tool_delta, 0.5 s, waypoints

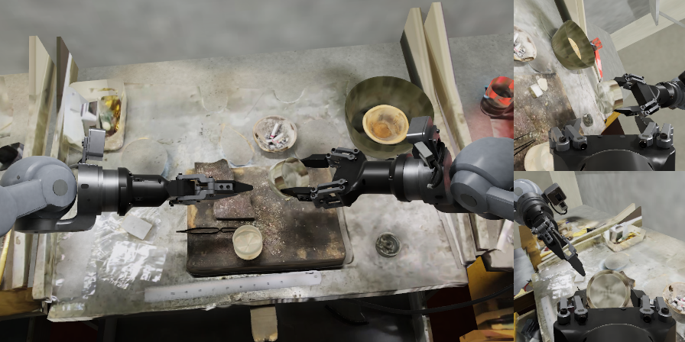R 35 675 361, -85 46 27, 39 18 90, 62. L -50 666 333, 93 33 15, 36 -88 -32, 81. Camera 864, -3 87 48, 100 4 0

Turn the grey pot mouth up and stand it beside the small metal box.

R417516525483431492458 L457464512560480531493
